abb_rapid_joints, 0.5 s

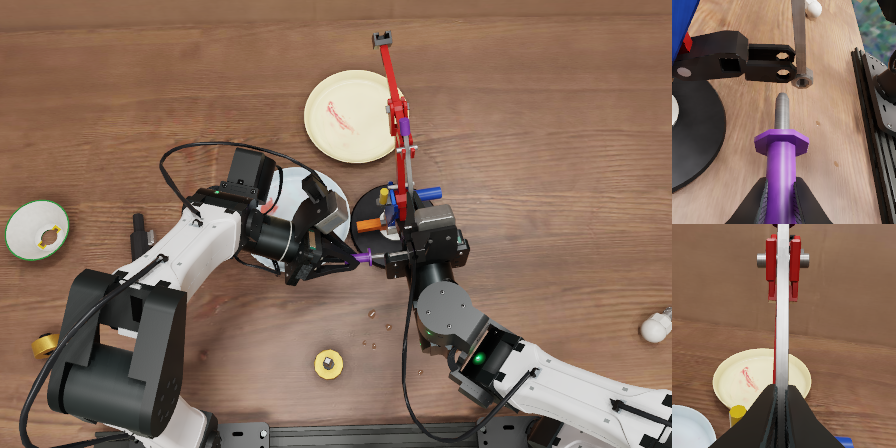R joints 52 75 21 46 44 2, 303 -56 215, 99 13 -9, 13 -99 7, 6. L joints -15 100 54 -34 64 47, 252 27 122, -17 -89 -43, -87 -8 49, 12. Camera 36 40 917, 32 1 -95, -2 -100 -1
T_ROB_R: MoveAbsJ [51.5,75.5,21.2,45.8,44.4,2.2], vmax, fine, tool0;
T_ROB_R: g_MoveTo 5.7;
T_ROB_L: MoveAbsJ [-15.4,100.3,53.5,-34.5,63.6,47.1], vmax, fine, tool0;
T_ROB_L: g_MoveTo 12.3;

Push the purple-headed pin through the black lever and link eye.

T_ROB_R: MoveAbsJ [51.8,74.4,20.5,46.8,43.3,2.6], vmax, fine, tool0;
T_ROB_R: g_MoveTo 0.0;
T_ROB_L: g_MoveTo 0.0;
